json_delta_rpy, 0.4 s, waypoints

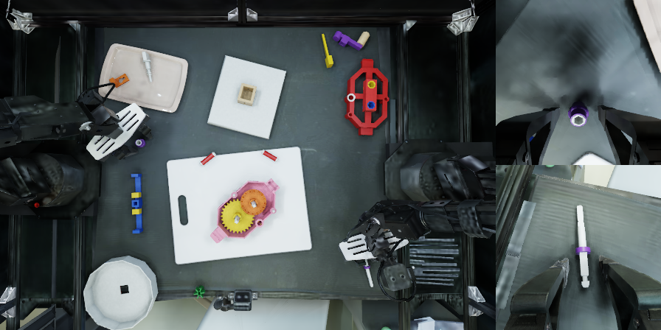R -218 -326 14, -69 -18 -70, -25 97 -1, 31. L 94 271 13, -8 -8 -99, 69 -72 0, 45. Camera 15 -8 701, 3 -1 -100, 0 -100 1

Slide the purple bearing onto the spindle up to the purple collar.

{"right": {"position": {"x": 0.9, "y": 1.2, "z": -3.9}, "rotation": {"roll": 0.5, "pitch": -0.5, "yaw": 0.8}, "grip": 0.00}, "left": {"position": {"x": -1.9, "y": 2.4, "z": -1.9}, "rotation": {"roll": -0.1, "pitch": 0.3, "yaw": -0.1}, "grip": 0.02}}
